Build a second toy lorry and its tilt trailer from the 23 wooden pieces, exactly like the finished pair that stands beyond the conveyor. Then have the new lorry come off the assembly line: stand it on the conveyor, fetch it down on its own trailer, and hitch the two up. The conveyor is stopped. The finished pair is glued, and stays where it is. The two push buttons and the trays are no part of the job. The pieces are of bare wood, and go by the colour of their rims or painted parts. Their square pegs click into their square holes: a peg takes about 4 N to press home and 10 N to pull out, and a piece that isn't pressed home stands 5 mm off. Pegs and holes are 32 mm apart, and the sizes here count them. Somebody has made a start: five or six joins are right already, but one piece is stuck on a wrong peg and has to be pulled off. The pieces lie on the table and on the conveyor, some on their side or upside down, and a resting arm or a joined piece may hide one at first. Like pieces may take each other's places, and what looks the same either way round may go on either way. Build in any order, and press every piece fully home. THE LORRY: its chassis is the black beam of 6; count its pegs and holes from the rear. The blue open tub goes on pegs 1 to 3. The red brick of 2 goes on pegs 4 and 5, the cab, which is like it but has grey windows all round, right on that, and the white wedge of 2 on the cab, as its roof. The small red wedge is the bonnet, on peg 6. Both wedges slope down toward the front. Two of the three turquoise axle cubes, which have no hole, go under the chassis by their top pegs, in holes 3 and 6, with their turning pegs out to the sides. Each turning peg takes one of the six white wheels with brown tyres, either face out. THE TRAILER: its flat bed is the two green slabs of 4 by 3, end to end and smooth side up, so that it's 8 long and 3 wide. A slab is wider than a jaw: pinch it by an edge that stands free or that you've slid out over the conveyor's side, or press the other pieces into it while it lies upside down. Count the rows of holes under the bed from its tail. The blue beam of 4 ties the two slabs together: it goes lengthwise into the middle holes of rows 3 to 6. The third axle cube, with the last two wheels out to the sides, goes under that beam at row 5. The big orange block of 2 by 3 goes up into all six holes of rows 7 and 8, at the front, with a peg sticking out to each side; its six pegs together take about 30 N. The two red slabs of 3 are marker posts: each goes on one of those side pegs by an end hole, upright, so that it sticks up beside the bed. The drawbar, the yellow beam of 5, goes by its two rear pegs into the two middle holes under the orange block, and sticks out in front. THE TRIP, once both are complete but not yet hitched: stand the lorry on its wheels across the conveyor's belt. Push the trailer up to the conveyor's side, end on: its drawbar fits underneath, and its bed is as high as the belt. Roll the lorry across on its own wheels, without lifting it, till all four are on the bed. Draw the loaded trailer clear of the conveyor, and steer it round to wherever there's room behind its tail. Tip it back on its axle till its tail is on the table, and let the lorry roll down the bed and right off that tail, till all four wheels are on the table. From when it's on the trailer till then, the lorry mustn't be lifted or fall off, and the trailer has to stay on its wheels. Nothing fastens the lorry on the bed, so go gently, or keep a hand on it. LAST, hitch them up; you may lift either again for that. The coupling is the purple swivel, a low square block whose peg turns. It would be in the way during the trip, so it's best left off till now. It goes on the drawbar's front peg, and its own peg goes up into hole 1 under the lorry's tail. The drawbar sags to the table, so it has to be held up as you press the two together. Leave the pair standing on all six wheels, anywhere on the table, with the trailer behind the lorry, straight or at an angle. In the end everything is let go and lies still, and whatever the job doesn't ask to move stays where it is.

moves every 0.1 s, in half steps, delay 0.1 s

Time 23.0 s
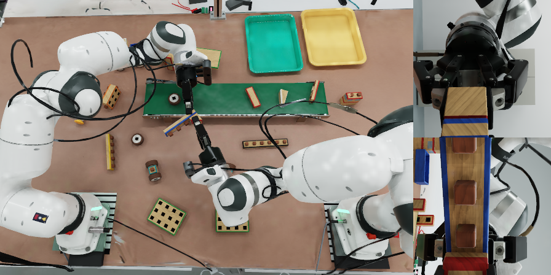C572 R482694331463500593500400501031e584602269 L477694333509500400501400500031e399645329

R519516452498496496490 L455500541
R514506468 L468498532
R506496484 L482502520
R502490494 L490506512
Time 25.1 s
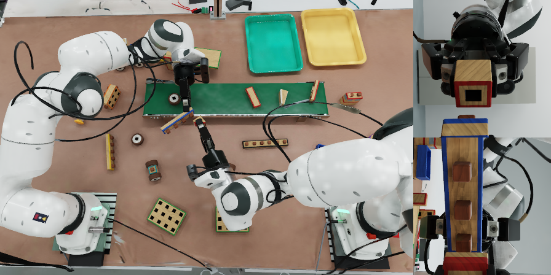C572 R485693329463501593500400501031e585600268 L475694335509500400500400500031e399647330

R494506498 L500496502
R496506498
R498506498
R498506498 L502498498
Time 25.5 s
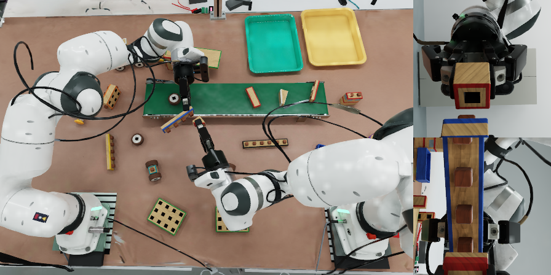C572 R484693328463501593499400500031e585600268 L475694336510500400500400500031e399647330

R498506500
R500504502
hold
hold
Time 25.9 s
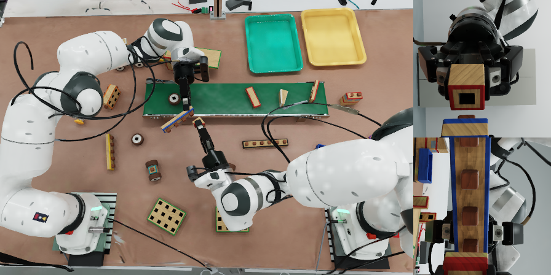C572 R484694328462501593499400501031e585601268 L475694336510500400499400500031e399647330

hold
hold
hold
hold
hold
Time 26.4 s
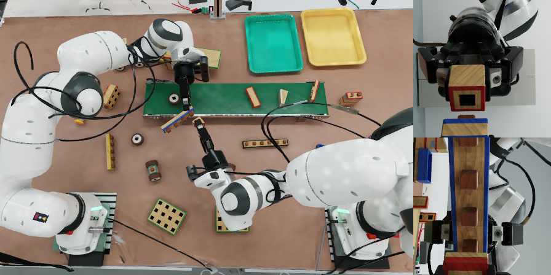C572 R484694328462501593499400501031e585601268 L475694336510500400500400500031e399647330

R504500496
R506500492
R520510486492504498490
R532518482482506494490
R556538483464512488490
R576550483448518481490
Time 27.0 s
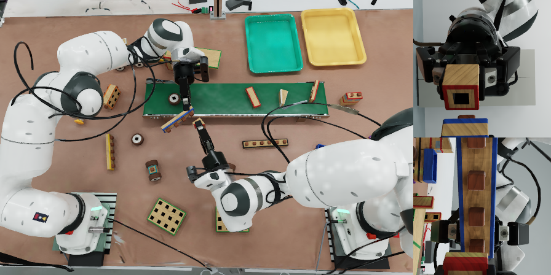C572 R485697327463505593499400505031e585600268 L475694336510500401500400500031e399647330

R594552489434522475490
R604548495426524471490
R610546499422524469490
R610546499422522471490
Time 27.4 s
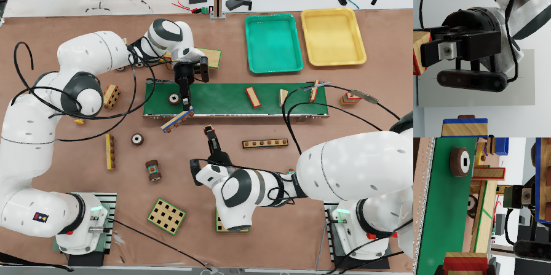C572 R495710326477539589490408538031e591597269 L475694336510500400500400500031e399647330

R608552495422522471490
R606560491420522473490
R602564487420522473490
R596564487420520475490
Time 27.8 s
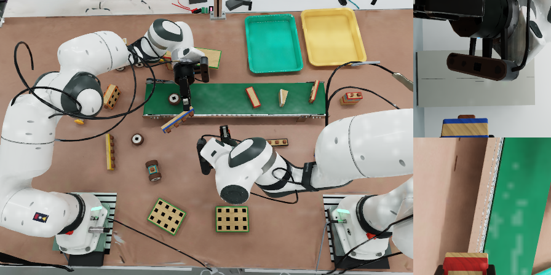C572 R509720328498574567485434574031e599593272 L475694336510500400500400500031e399647330

R592562487422520477490
R586564487420520477490
R574562485426518479490
R560562487432518481490
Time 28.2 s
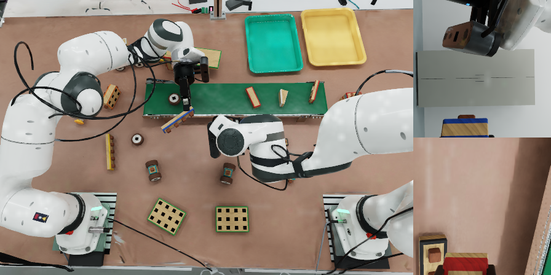C572 R525730328517593531490470595031e601594278 L475694336510500400500400500031e399647330

R534550484448512485490
R514538484460508491490
R498520480474504496490
R490506478482502500490
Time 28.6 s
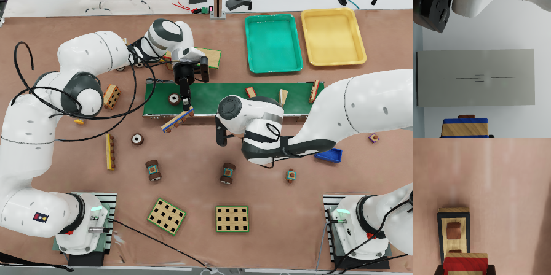C572 R534738328527596507496494600031e600598286 L475694336510500400500400500031e399647330

R488494478488500502490
R488488480490498502490
R490488482492498502490
R492488484492498502490
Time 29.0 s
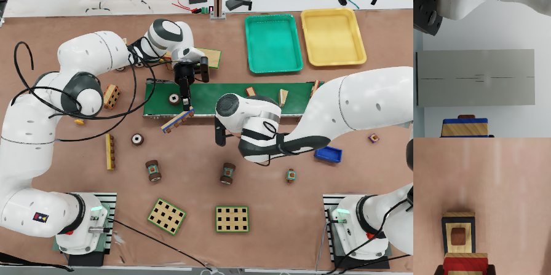C572 R533740327527596504497497600031e598599288 L475694336510500400500400500031e399647330

R494490490492500502490
R498492494
R502494500
hold
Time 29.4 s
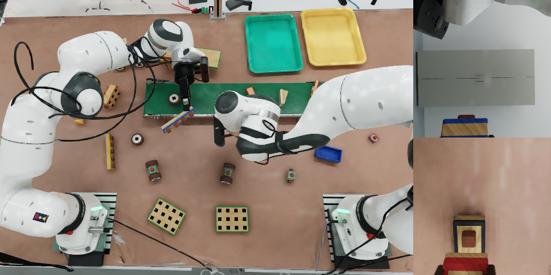C572 R532738326527596500497501600031e599599288 L475694336510500400500400500031e399647330

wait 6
R502504498
R502508498
R502518498
R502528498
R502540498
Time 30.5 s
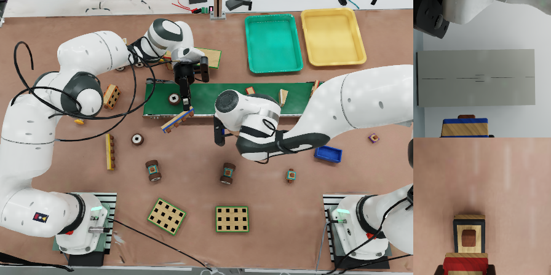C572 R532738326527596500497501600031e599599288 L475694336510500400500400500031e399647330

R498548498502498500490
R496550502
R494550504
R496544508
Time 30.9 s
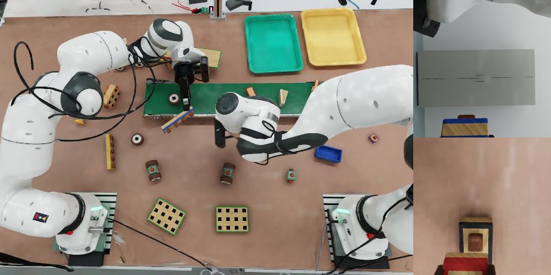C572 R533742324527596498496503600031e598600289 L475694336510500400500400500031e399647330

R496538512506500500490
R496530514508500500490
R494526514508500500490
R492522514508500500490
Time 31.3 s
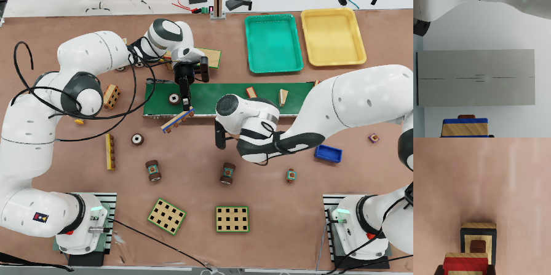C572 R533745324527596497496504600031e597601291 L475694336510500400500400500031e399647330

R492522514508500500490
R492522514508500500490
R492522514508500500490
R492520510506500500490
R494514506
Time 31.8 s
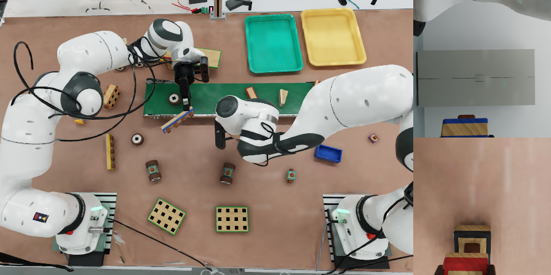C572 R533746325527596499496502600031e596602291 L475694336510500400500400500031e399647330

R494506504
R496500504
R498496504
hold
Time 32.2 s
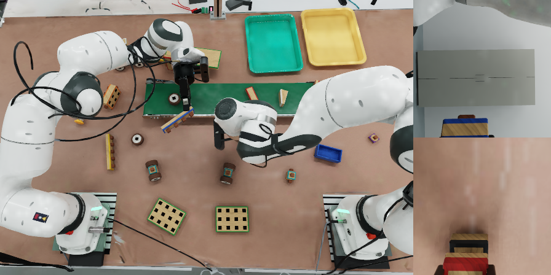C572 R532748325527596501496501600031e595603292 L475694336510500400500400500031e399647330

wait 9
R502504498
R504510498
R504514498
R504518498
R504518498
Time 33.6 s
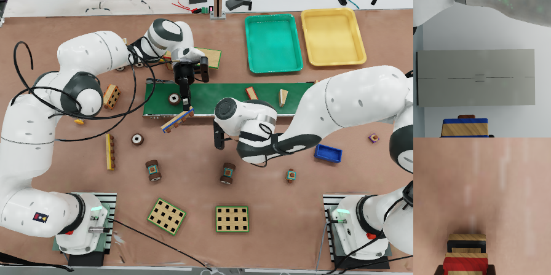C572 R532748326527596501496500600031e595603292 L475694336510500400500400500031e399647330

R502516498
R502516498
R504516498
R504516498
R504516498
R502516498
R502516498
R502516498
R502516498
R502516498
R502516498
R502516498
R502514498
R502512498
R502506498
R502500498
R502490498
R502482500
R500476500
R500470500
R500468500
R500466500
R500466498
R502468498
R502468496
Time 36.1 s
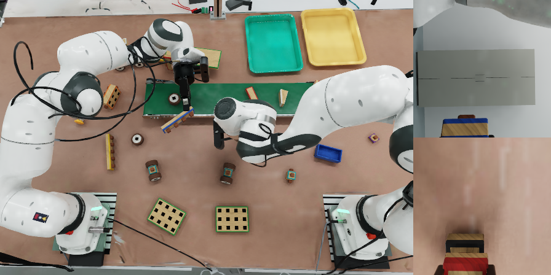C572 R532748326528596501496500600031e595603292 L475694336510500400500400500031e399647330

R502468496
R502468496
R502472496
R500480494
R502490494
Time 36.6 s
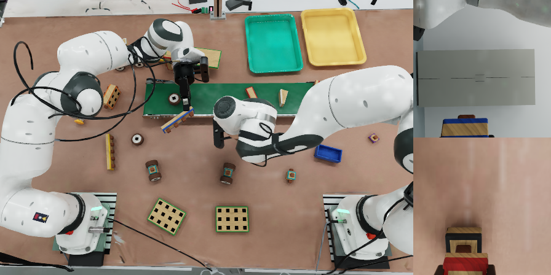C572 R532744326528596502496499600031e596602291 L475694336510500400500400500031e399647330

R504500494
R506506496
R506508496
R502506496
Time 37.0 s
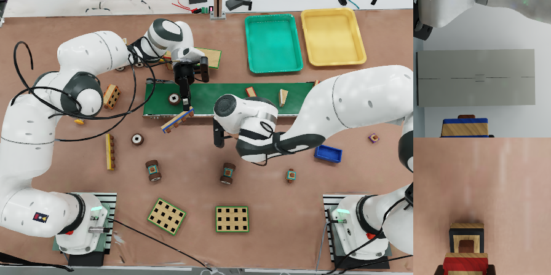C572 R532743326528596501496500600031e597601290 L475694336510500400500400500031e399647330

R498504498
R494502500
R494502500
R494502502
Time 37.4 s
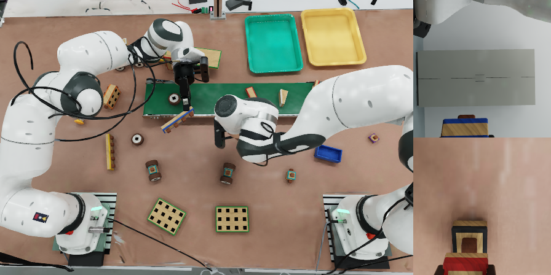C572 R533743325528596500496501600031e597601290 L475694336510500400500400500031e399647330

R496502502
hold
hold
hold
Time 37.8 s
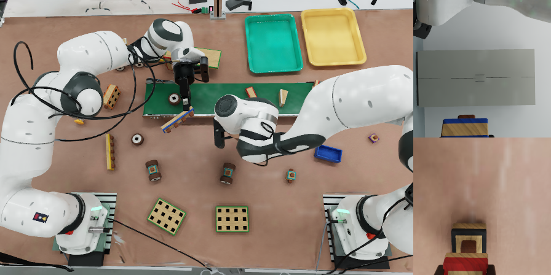C572 R532743326527596501496501600031e597601290 L475694336510500400500400500031e399647330

hold
R500504500
R500504500500500498490
R500508498
R502512498500500496490
R502516498
R500520498
R500522500
R498522500
R496520502
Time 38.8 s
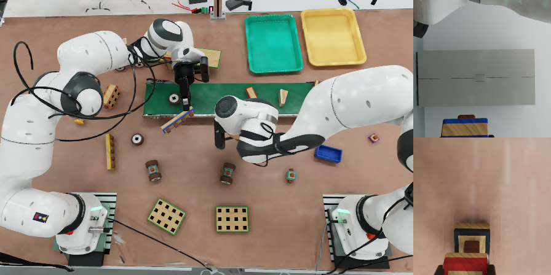C572 R533745325528596500496501600031e597601290 L475694336510500400500400500031e399647330

R496518504
R494514506
R494512506
R494512508
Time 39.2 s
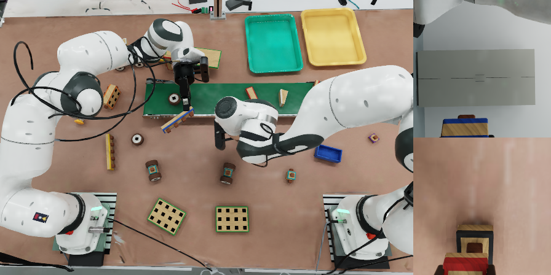C572 R533746324528596499496502600031e596602291 L475694336510500400500400500031e399647330

R494512508
R494510508
R494508508
R494504508
R494502506
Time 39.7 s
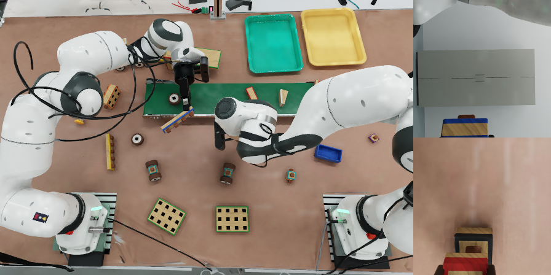C572 R533747325529596500496502600031e596603291 L475694336510500400500400500031e399647330

R496498504
hold
R502496500
R504498500
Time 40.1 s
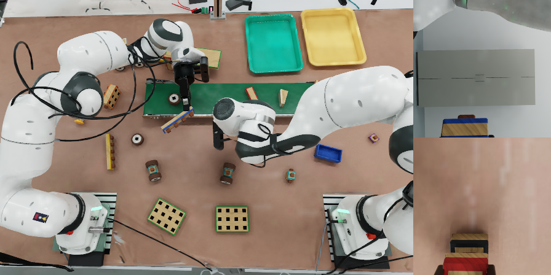C572 R532747325528596501496500600031e595603292 L475694336510500400500400500031e399647330

R506498500
R506498498
R504498498
R504498498
R504498498
R502498498
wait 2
R502504498500500498490
R502510498
R500516498
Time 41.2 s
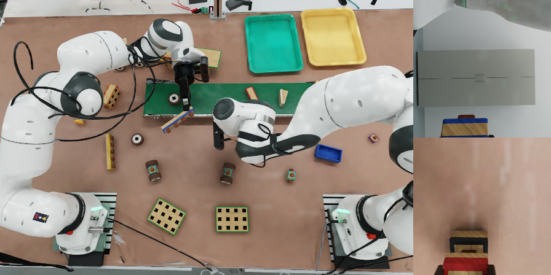C572 R532747325529596501496500600031e595603292 L475694336510500400500400500031e399647330

R500520498
R500518500
R498516500
R498516500
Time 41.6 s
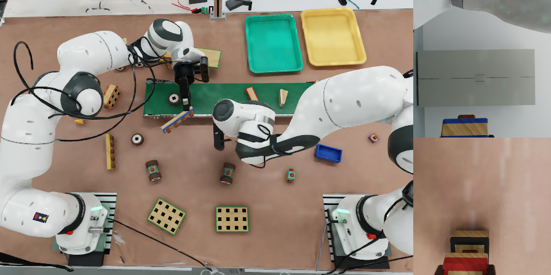C572 R533748325530595501496500600031e594603292 L475694336510500400500400500031e399647330

R498516500
R498516500
R498516500
R498514500
R498514500
R498514500
R498514500
R498514500
R498514500
R498514500
R498512500
R498510500
R498504500
R498498500
R500490500
R500482500
R500476500
R500470500
R500468500
R500466498
R502468498
R502468496
R502470496
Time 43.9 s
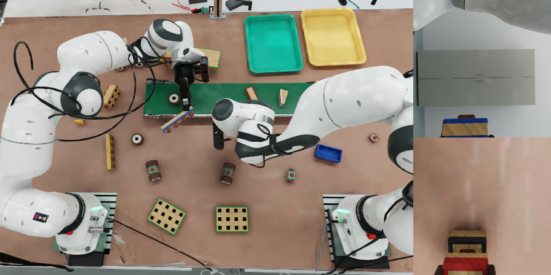C572 R532747326530595501496500600031e594603292 L475694336510500400500400500031e399647330

R502470496
R502470496
R502470496
R502472494
R502476492
R504486494
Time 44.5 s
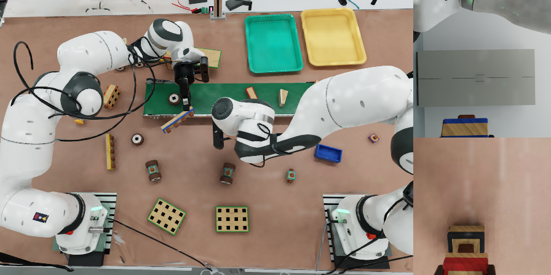C572 R532744326530595502497499600031e595602291 L475694336510500400500400500031e399647330

R506496494
R508504496
R508508496
R504506498
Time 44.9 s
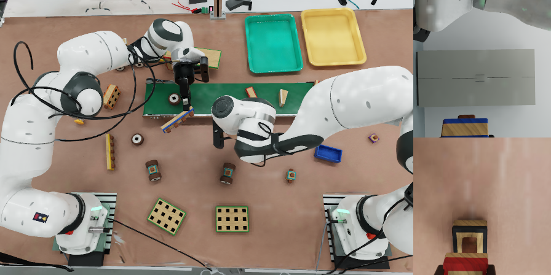C572 R533743325530595501496500600031e596601290 L475694336510500400500400500031e399647330

R498504498
R494502500
R494502500
R494502502
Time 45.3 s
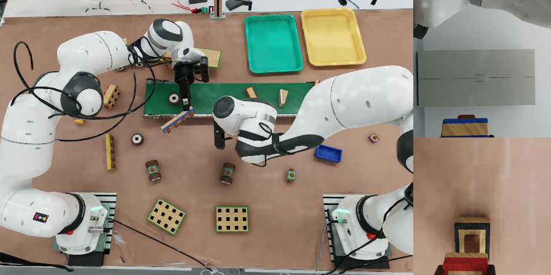C572 R533743325530595500496501600031e596601290 L475694336510500400500400500031e399647330

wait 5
R498504502
R498508502
R496510502500500498490
R496516502
R496520502
R496524502
R494526502
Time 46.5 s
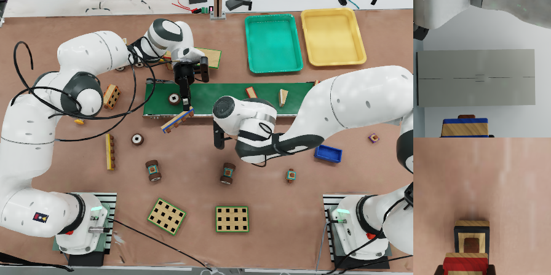C572 R533744325530595500496501600031e596601290 L475694336510500400500400500031e399647330

R494524504
R494522504
R494518506
R494516508
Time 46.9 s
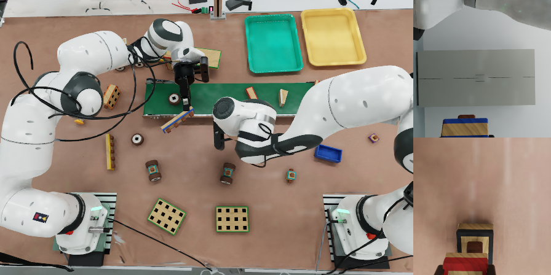C572 R533745324530595500496502600031e596602291 L475694336510500400500400500031e399647330

R494514508
R494514508
R494514508
R494510508
R492506508
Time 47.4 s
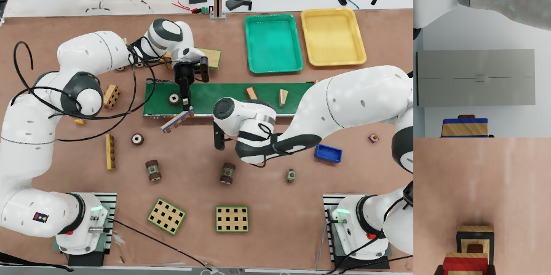C572 R533746324530595499496502600031e595603291 L475694336510500400500400500031e399647330

R492502506
R496498502
hold
R504496500
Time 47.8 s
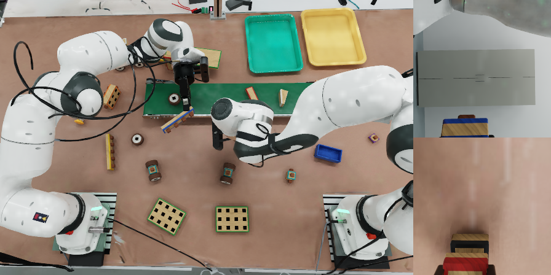C572 R531747325530595500496501600031e594604292 L475694336510500400500400500031e399647330

R506496500
R506496500
R504496500
R504496500
R504496500
R504496500
R502496500
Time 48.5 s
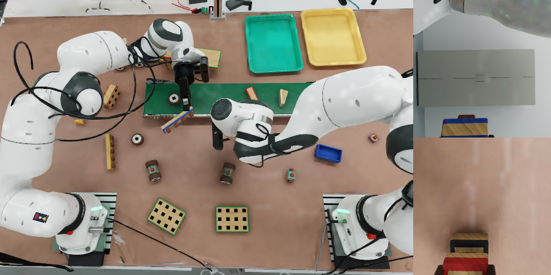C572 R532747325531595501496501600031e594604292 L475694336510500400500400500031e399647330

R502496500
R502496500
R502502500
R502508500
R502512500
R502518500
R502518498
R500518496
R500516494
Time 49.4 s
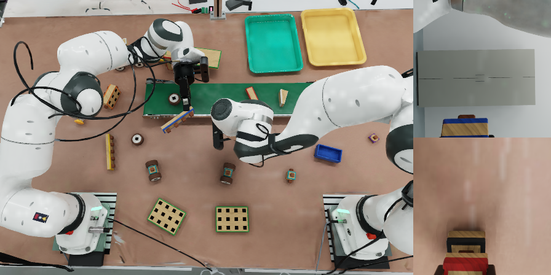C572 R532748326531595501496500600031e594604292 L475694336510500400500400500031e399647330

R498516494
R498516494
R498516494
R498516496
R498514496
R498514496
R498514496
R500514496
R502508500
hold
R500498502
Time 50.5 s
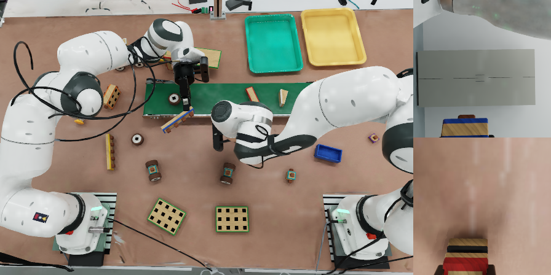C572 R532750325531595501496501600031e593605293 L475694336510500400500400500031e399647330

R500498502
R500498502
R500498502
R500498502
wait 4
R502500502
R502502502
R502508500
R502514498498500500490
R502518496
R504522494
R504520494
R502520496
R502518496
R502514498
R502512498
R500510500
R500510500
R500510500
R500510500
R500510500
R500510500
R500510500
R500510500
R500510500
R500510500
R500510500
R500510500
R500510500
R500510500
R500512498
R502514498
R502518496
R504524494
R504528492
R504530490500500500490
R504530490
R504530490500500496490
R504530490496500496490
R504530490492500496490
R504530490492500498490
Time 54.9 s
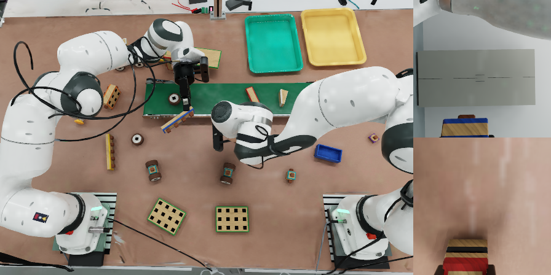C572 R532750325531595501496500600031e593605293 L475694336510500400500400500031e399647330

R504530490492500502490
R504530490494500504490
R504530490496500506490
R504530490496500504490
R504526490498500502490
R504524492496500500490
R502522492
R502516494
R500510496498500500490
R500508498
R500504500
R500504500
R500504500
R500504500
R500504500
R500504500
R500504500
R500504500
R500504500
R500504500
R500504500
R500504500
R500504500
R500504500
R500504500500500500517
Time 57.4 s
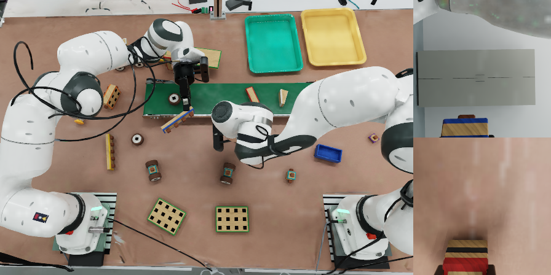C572 R532751325530595501496500600031e593605293 L475694336510500400500400500031e399647330

R500502500500500500517
R500500500500500500517
R500496500500500500510
R496488500
